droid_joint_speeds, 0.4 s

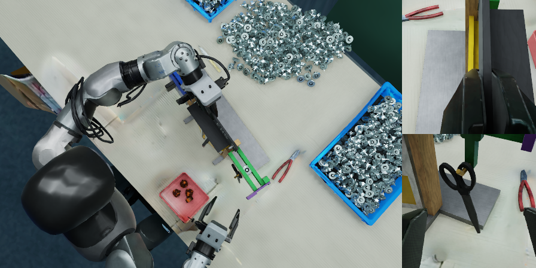R joints 58 -77 -14 -41 56 -29 -8, 213 -212 161, 92 27 -29, 29 -96 -1, 60. L joints -105 34 -63 46 -44 24 -82, 343 -26 233, -14 -78 -61, -99 16 2, 5. Camera 201 -133 1013, 11 12 -99, 72 -69 0

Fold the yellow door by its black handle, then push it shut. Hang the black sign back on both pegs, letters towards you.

[-0.01, -0.01, 0.00, 0.00, 0.01, 0.00, 0.00, 0.26, -0.01, 0.00, -0.01, 0.00, 0.00, 0.00, 0.00, 0.71]
